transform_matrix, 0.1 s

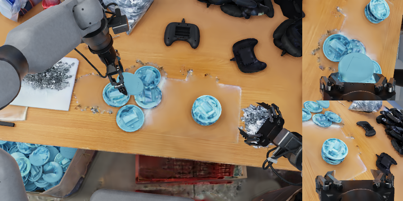R 430 -285 108, 57 43 -70, 80 -49 35, 87. L 499 88 84, -26 -32 -91, -90 -26 35, 84. Camera 113 -35 1142, 31 3 -95, 11 -99 0
right matrix: 0.192 0.797 0.572 0.430 0.761 -0.489 0.426 -0.285 0.619 0.353 -0.701 0.108; gripper: 0.087
left matrix: 0.350 -0.899 -0.264 0.499 -0.911 -0.260 -0.321 0.088 0.220 0.352 -0.910 0.084; gripper: 0.084

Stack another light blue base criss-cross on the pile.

right matrix: 0.043 0.784 0.620 0.430 0.778 -0.416 0.471 -0.270 0.627 0.462 -0.628 0.113; gripper: 0.088
left matrix: 0.430 -0.852 -0.299 0.493 -0.856 -0.278 -0.436 0.076 0.288 0.444 -0.849 0.092; gripper: 0.077
